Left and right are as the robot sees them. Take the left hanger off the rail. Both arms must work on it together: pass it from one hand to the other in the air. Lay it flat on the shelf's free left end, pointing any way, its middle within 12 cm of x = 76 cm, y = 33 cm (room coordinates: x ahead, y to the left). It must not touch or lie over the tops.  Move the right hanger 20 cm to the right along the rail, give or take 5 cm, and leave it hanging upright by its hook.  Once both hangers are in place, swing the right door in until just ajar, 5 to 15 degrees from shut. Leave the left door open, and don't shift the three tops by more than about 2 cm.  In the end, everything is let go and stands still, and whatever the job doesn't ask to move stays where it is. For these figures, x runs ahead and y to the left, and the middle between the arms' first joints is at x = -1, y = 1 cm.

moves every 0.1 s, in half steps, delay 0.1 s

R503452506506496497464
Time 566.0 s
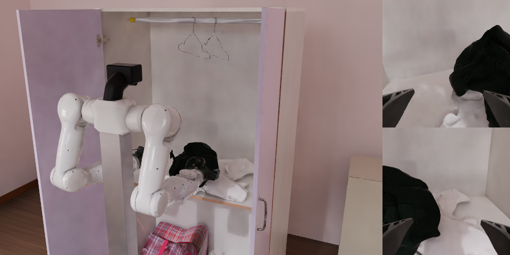C517 R525686679545511589589504454079e463662553 L454687721556512582580517442079e374663604

R504406512513492496464
R509380515517490495478
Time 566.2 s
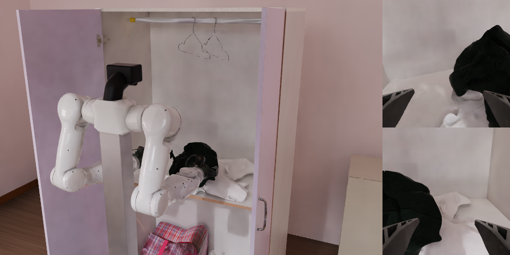C517 R525681680544508590590504456056e463662553 L454687721556512582580517442079e374663604

R509384515515490493495
R511380518517490493500
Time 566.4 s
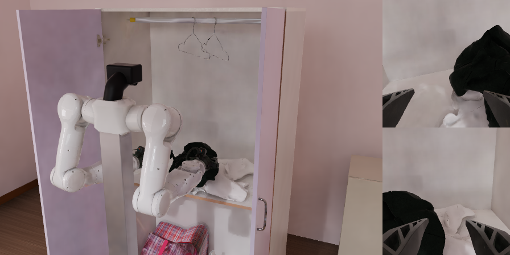C517 R526669681540503591591505460044e465663553 L454687721556512582580517442079e374663604

R513380520517490493500
R516380522517490493500
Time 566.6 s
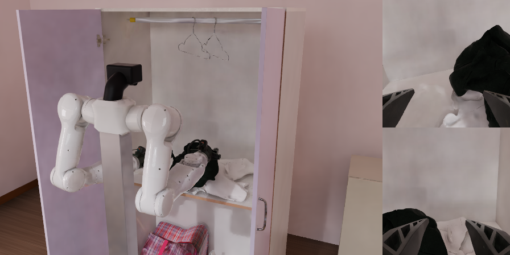C517 R527655684536495593593506464043e468663554 L454687721556512582580517442079e374663604

R516378524517490493500
R519380527517490493500
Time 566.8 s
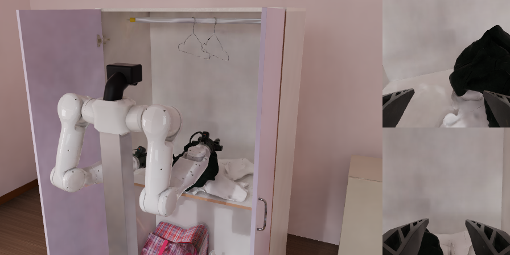C517 R528647685533491594594506467043e471664557 L454687721556512582580517442079e374663604

R521378529517490493500
R524378533517490491500
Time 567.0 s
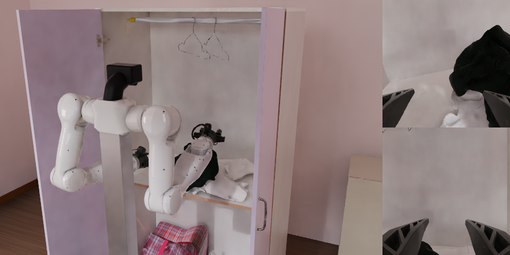C517 R530633689529484595596506472043e477665562 L454687721556512582580517442079e374663604

R524378535519490491500
R524380535517492493500
